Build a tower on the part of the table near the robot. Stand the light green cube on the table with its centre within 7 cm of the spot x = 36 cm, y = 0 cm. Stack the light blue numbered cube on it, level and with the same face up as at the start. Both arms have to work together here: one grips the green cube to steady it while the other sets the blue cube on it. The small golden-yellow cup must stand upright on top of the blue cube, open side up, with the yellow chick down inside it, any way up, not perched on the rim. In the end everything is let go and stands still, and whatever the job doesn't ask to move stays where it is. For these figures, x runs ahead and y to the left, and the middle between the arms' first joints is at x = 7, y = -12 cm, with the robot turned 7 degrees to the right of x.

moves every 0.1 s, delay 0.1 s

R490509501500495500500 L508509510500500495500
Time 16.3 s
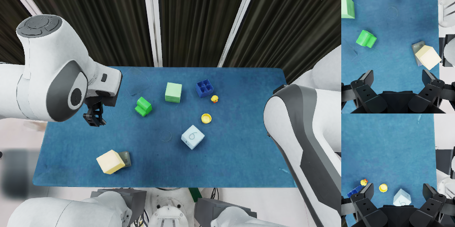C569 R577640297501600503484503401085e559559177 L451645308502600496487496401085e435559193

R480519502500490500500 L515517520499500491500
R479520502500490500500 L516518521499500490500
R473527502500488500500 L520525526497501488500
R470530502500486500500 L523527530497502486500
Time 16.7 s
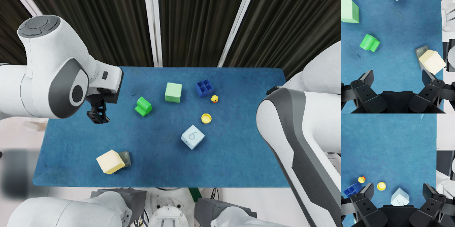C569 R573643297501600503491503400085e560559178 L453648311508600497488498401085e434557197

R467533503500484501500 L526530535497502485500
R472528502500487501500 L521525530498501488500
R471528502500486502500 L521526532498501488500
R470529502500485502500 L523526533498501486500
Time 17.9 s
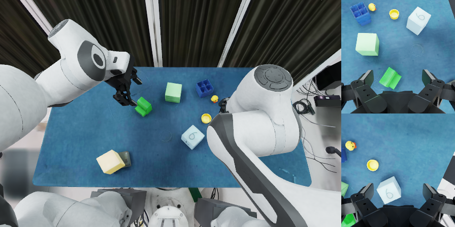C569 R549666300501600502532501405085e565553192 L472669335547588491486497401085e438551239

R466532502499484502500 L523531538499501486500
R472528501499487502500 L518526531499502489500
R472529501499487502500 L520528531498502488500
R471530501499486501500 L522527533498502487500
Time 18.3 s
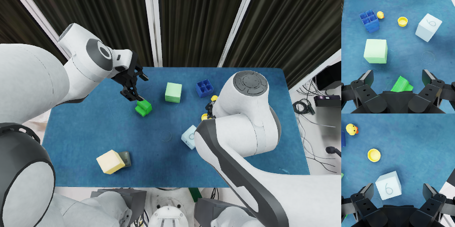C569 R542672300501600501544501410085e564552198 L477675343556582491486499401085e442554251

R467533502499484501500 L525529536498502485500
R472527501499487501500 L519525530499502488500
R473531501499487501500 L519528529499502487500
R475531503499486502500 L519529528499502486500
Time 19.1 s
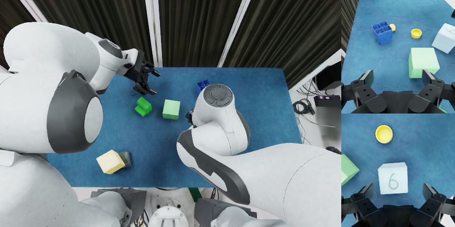C569 R529688301501600501565500424085e560551216 L489689356574567488485499401085e448566275

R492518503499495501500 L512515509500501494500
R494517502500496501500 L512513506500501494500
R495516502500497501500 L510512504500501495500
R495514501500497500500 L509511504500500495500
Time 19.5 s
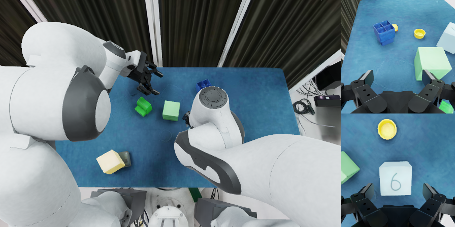C569 R527693301500600500568500426085e559551222 L492694358576564487484499401085e450570280

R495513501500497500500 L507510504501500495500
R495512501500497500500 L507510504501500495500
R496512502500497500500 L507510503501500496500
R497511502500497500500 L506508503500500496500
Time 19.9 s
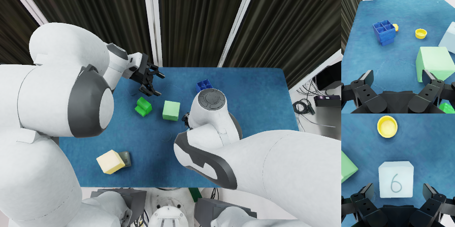C569 R527696301500600500568500427085e558551225 L494696358577563487484499401085e450572282

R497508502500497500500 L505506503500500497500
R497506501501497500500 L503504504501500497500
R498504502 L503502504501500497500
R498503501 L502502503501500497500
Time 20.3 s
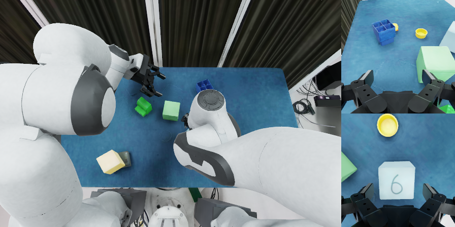C569 R527697301500600499569500427085e557552227 L495698358577562487484499401085e450573283

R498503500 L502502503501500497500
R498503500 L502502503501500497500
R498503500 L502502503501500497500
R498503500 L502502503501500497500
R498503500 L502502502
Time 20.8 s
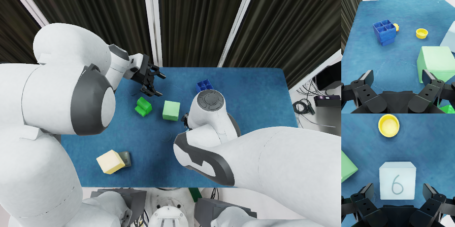C569 R526697302500600500569500428085e557552227 L495698359578562487484499401085e450573284

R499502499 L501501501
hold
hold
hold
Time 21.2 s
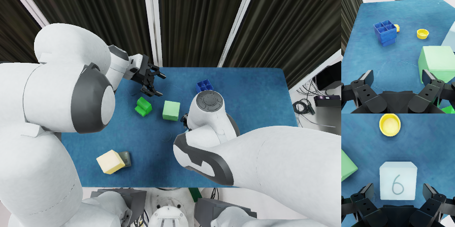C569 R526698302500600500570500429085e557552228 L495698359579560487484500401085e450574285

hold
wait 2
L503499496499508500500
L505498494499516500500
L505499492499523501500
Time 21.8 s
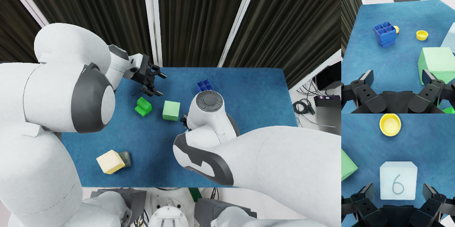C569 R526698302500600500570500429085e557552228 L496697359579559485481500402085e450574285

L504501494500526502500
L504503494500527502500
L503504494500528502500
L503504494499528502500
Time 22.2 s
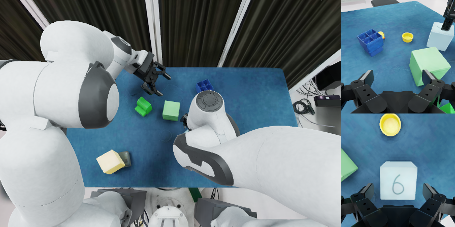C569 R526698302500600500570500429085e557552228 L498695356574558466458501409085e451578288

L503504495499529502500
L502504496500529502500
L502505496500529502500
L502505496500528503500
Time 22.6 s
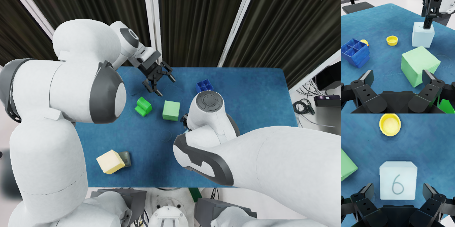C569 R526698301500600500570500429085e557552228 L500694353563557447435501424085e452584293

L502505496500528503500
L503505497501529503500
L503504497501529503500
L503504498501529504500
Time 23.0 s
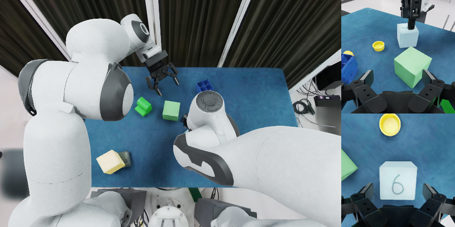C569 R526698301500600500570500429085e557552228 L502693351547556432417502444085e455590297

L503504498501529504500
L503505498501529504500
L503505498501529504500
L502507498502529504500
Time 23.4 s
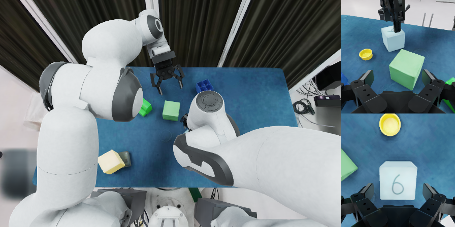C569 R526698301500600500570500429085e557552228 L504693348524556421404502472085e460599300

L502508499502529503500
L501509499502529503500
L500510499502529503500
L499511500503522504500
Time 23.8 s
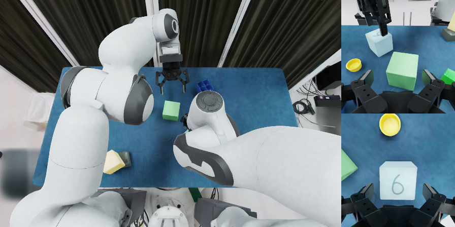C569 R526698301500600500570500429085e557552228 L505693345505555417400503496085e465605301

L498512501503516504500
L497511501503511504500
L495510500502509504500
L494508501502507504500
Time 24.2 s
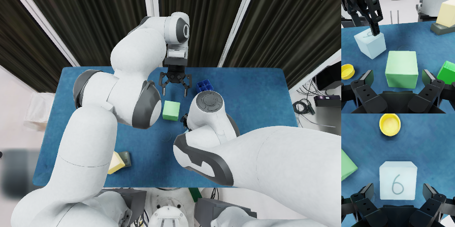C569 R526698301500600500570500429085e557552228 L506696344493556417401503511085e469610301

L495506501502505504500
L496504502503504504500
L497502503503504504500
L497501503503504504500
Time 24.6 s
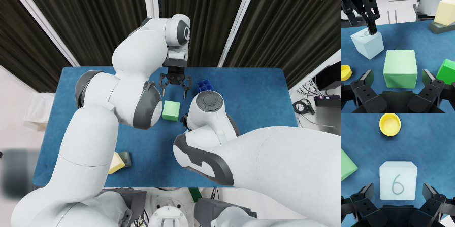C569 R526698301500600500570500429085e557552228 L506698343491555417401504513085e470611301

L497501503503503504500
L497501503503503504500
L497501503503503504500
L497501503503503504500
L497501503503503504500
L497501503503503504500
L498501502503503503500
L500501501502502503500
hold
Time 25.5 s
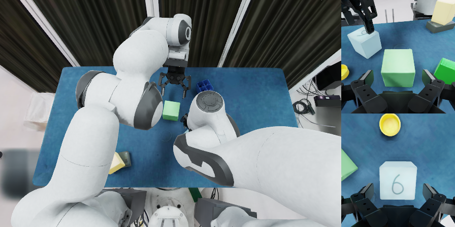C569 R526698301500600500570500429085e557552228 L505698344488557418401501516085e470611301

hold
L499501502
L499501502
L499501501
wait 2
R500511501 L497512492
R500520501500501500500 L496521486
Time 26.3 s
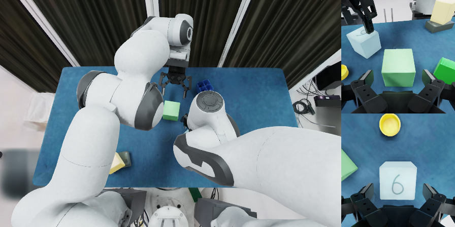C569 R526698301500600500570500429085e557552228 L505698344487557419401501516085e471611301

R500523502 L496523483
R499526502 L496524481
R498526502498503500500 L496521482
R497524503499503500500 L496517484
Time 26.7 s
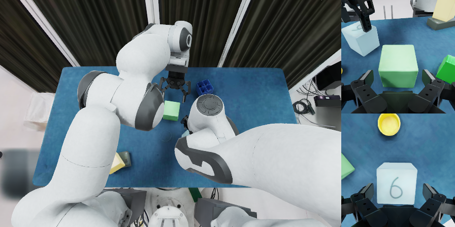C569 R527702301500600501571501430085e556553231 L504705341487556418401500516085e471611301

R497521504499503500500 L496513486
R497518505499503500500 L496510488
R497516505499503500500 L497507489
R496515505 L497505490
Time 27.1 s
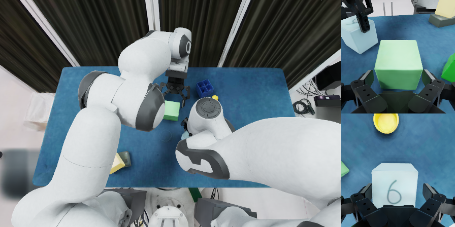C569 R527706300500600501571500429085e555554236 L504710338486556418401499516085e471611301

R496515506 L497504490
R496515506 L497504490
R496514506 L497503491
R496512506 L498500492
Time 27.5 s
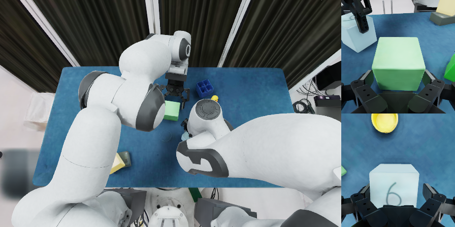C569 R527708300500600501571500429085e555555238 L504712336486556418401499516085e472611301

R495510506 L498498494
R495508506 L498497495
R495507506 L498496495
R495507505499503500460 L498496495502501498460
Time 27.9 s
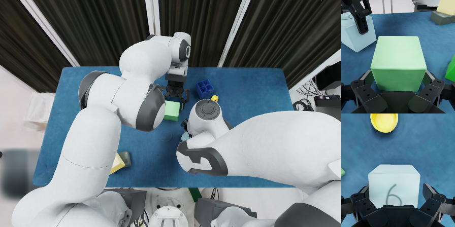C569 R527709300500600501571500429085e554555240 L504713336486556418401499516085e472611301

R495508505499503500460 L498497495502501498460
R496508505499502500460 L498497495501501499460
R496508505499502500460 L498497495501501499460
R496508504499502500460 L498497495501500499460
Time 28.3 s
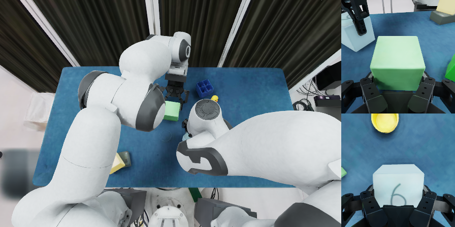C569 R527709301500600501571500429065e554555240 L504713336486556418401499516065e472610300

R496508504499502500460 L498497494501500499460
R496508504499503500460 L498497494501500499460
R496508504 L498497495
R496508504 L498497495
R496508504 L498497495
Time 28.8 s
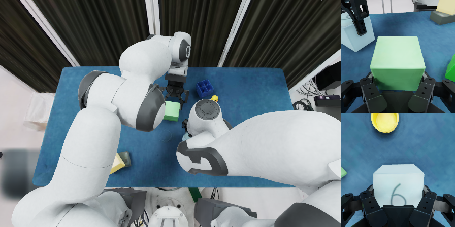C569 R527709301500600501571500429065e554555240 L504713336486556418401499516066e472610300

R496508504 L498497495
R496508504 L498497495
R496507503 L498497495
R497507502 L498498495
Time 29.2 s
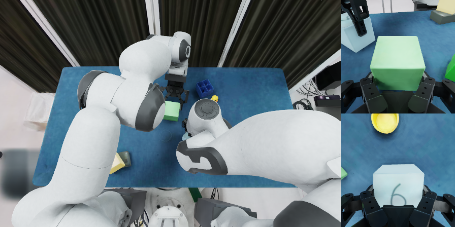C569 R527709301500600501570500428065e554555240 L503713336486557419401499516066e472609300

R497507502 L499499495
R497507502 L499500497
R497507502 L500501498
R497507502
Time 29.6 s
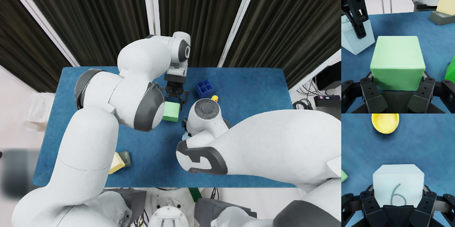C569 R527709301500600501569500428065e554555240 L503712335487557419401500516066e471607299

R497507502
R497507502
R497507502
R497507502
R497507501 L499488499
R497507501 L498475498500499500490
R497507501 L495463493500491500490
R497507501 L491455488499483500490
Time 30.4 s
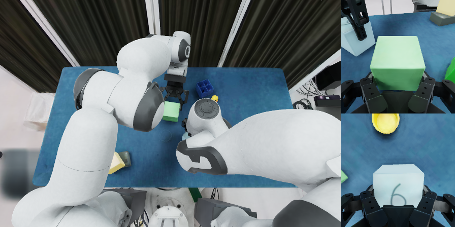C569 R527709301500600501569500428065e554555240 L503710335487558419401500516066e470604299

R497507501 L486454481499475500490
R498507501 L482457476499470500490
R498507501 L479463471499468500490
R498507501 L478467466499468501490
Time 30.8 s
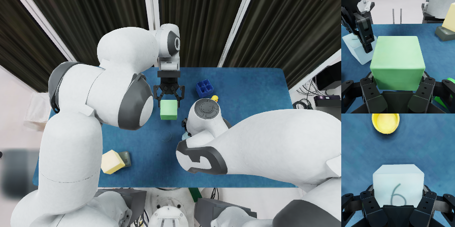C569 R527709302500600501569500428065e554555240 L499698332502558418400501498066e464591295

R498507501 L479470463499468501490
R498507501 L480471462499468501490
R498507501 L481472463500468501490
R498507501 L481473465500468501490
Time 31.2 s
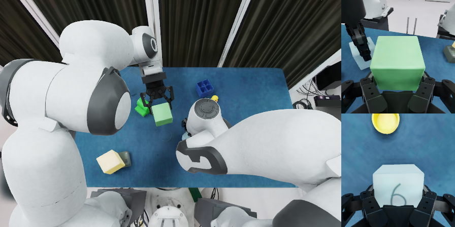C569 R527709302500600501569500428065e554555240 L491691323524557421404500471066e455576286

R497497501 L480476465500467500490
R495487501 L480478466500467500490
R493478501499504500490 L480488467500467500490
R491468499499507500490 L480496469500468500490
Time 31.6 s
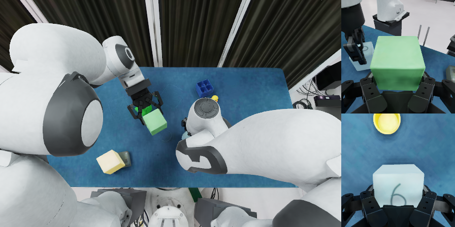C569 R526709302500600501569500428065e554555240 L484686312545557431416500446066e448564273

R487461497499512501490 L484509476500468500490
R485456495499516501490 L488519482500468500490
R481456494499518501490 L494528491500468500490
R478459493499519500490 L497534498501469499490
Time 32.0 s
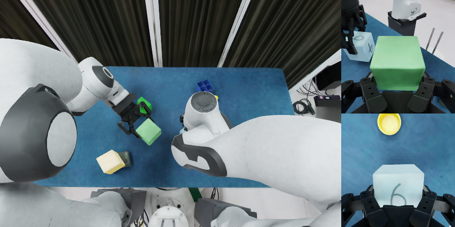C569 R523701304500600501560500420065e555554234 L478691303562558447435499424066e443559264

R474464493499519500490 L500537504501469499490
R471468493499520500490 L501539509501470498490
R469472493499520501490 L500537512501474498490
R468475493499520501490 L500536515500479498490
